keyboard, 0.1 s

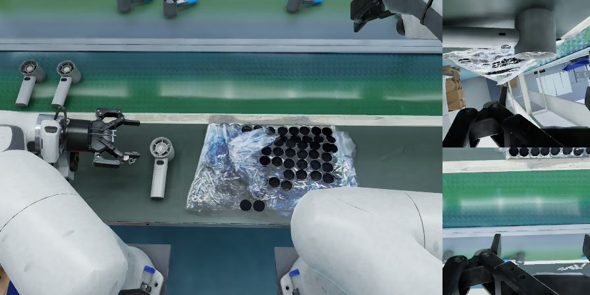R 276 321 464, -1 88 47, -100 -3 4, 88. L -209 608 436, 92 36 18, -10 -23 97, 83. Camera 717, -1 83 56, 100 1 0

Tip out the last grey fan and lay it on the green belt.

L> d6 f5 w1 x1
